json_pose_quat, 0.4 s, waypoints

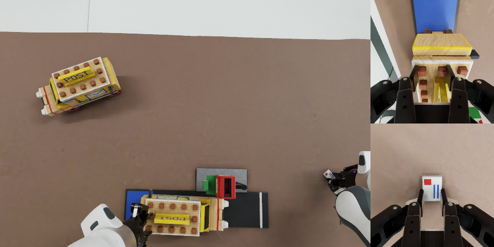R 388 -539 13, 0 0 -100, 64 -77 0, 26. L 276 97 171, 1 -25 -97, 100 -5 2, 46. Camera 450 10 878, 15 -2 -99, 0 -100 2
{"right": {"position": [0.388, -0.539, 0.013], "rotation": [0.002, 0.941, 0.339, -0.003], "gripper": 0.026}, "left": {"position": [0.276, 0.097, 0.171], "rotation": [0.094, 0.718, 0.684, -0.086], "gripper": 0.046}}

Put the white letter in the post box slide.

{"right": {"rotation": [0.002, 0.941, 0.338, -0.002], "gripper": 0.000}, "left": {"position": [0.272, 0.022, 0.170], "rotation": [0.092, 0.708, 0.694, -0.092], "gripper": 0.006}}
